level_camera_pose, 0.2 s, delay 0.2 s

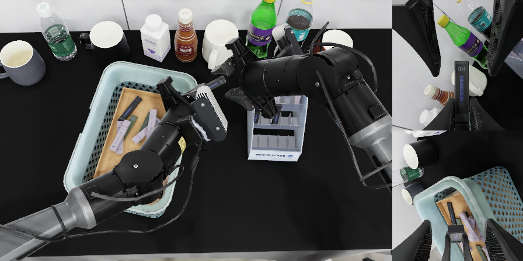R 61 580 353, -53 75 39, 50 65 -57, 45. L 19 595 339, 40 37 84, 50 68 -54, 12. Camera 856, 1 91 41, 100 -1 0
R515645338447575539550565443045 L505649335540537584550568446012

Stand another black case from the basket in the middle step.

R515645338447575539550565443008 L505649335540537584550568446008
